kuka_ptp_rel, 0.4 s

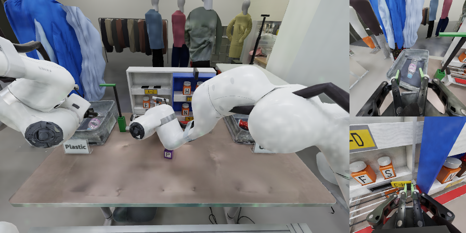R joints 38 43 11 -85 -94 119 125, 677 45 82, 88 -28 -37, -30 -95 0, 14. L joints 16 -28 -18 -154 128 159 -144, 516 419 206, 87 34 -35, 36 -93 0, 59. Camera -58 15 561, 83 -3 -55, -2 -100 2

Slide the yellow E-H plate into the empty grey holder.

R: PTP_REL {A1 -0.34, A2 0.94, A3 -0.35, A4 1.35, A5 -0.07, A6 0.65, A7 -0.52}
R: GRIP(0.0)
L: GRIP(58.3)
